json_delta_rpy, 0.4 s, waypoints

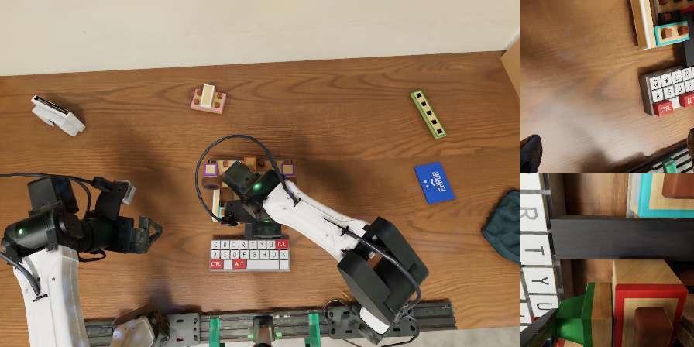R 239 -17 69, -1 0 -100, 100 -5 -1, 63. L 207 250 201, 27 -35 -90, -22 -93 30, 92. Camera 48 -5 911, 35 0 -94, -4 -100 -1

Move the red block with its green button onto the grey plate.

{"right": {"position": {"x": 8.3, "y": 2.7, "z": -1.2}, "rotation": {"roll": 0.5, "pitch": -1.4, "yaw": -0.5}, "grip": 0.25}, "left": {"position": {"x": 0.1, "y": -0.5, "z": 0.2}, "rotation": {"roll": 0.2, "pitch": -0.2, "yaw": -0.2}}}
